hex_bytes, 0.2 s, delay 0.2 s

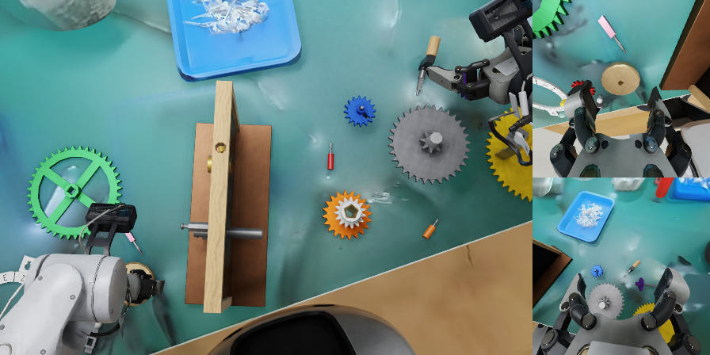R 274 714 314, -43 60 68, 85 0 53, 121. L -219 900 -12, 0 100 0, 100 0 -4, 88. Camera 946, 0 98 18, 100 0 0

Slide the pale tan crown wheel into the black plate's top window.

80080080080080080000080C7F888D800800800452
